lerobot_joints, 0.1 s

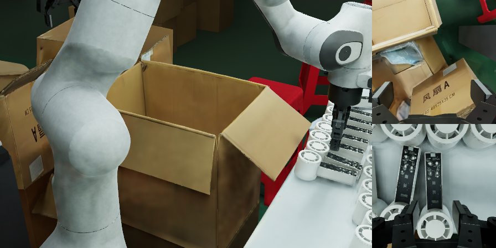R joints -13 27 0 -108 0 135 8, 617 -448 123, 0 0 -100, -91 -41 0, 38. L joints 0 -41 -1 -153 0 112 44, 325 302 318, -1 1 -100, -100 0 1, 85. Camera -314 -893 688, 60 64 -48, 73 -69 0
{"right_j1.pos": -13.1, "right_j2.pos": 27.5, "right_j3.pos": 0.1, "right_j4.pos": -108.2, "right_j5.pos": -0.2, "right_j6.pos": 135.5, "right_j7.pos": 7.7, "right_grip.pos": 45, "left_j1.pos": 0.0, "left_j2.pos": -41.1, "left_j3.pos": -0.9, "left_j4.pos": -153.5, "left_j5.pos": 0.5, "left_j6.pos": 111.6, "left_j7.pos": 44.2, "left_grip.pos": 100}

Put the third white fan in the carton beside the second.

{"right_j1.pos": -13.0, "right_j2.pos": 30.8, "right_j3.pos": 0.2, "right_j4.pos": -108.8, "right_j5.pos": 0.1, "right_j6.pos": 139.4, "right_j7.pos": 8.6, "right_grip.pos": 45, "left_j1.pos": 0.0, "left_j2.pos": -41.1, "left_j3.pos": -0.9, "left_j4.pos": -153.5, "left_j5.pos": 0.5, "left_j6.pos": 111.6, "left_j7.pos": 44.2, "left_grip.pos": 100}
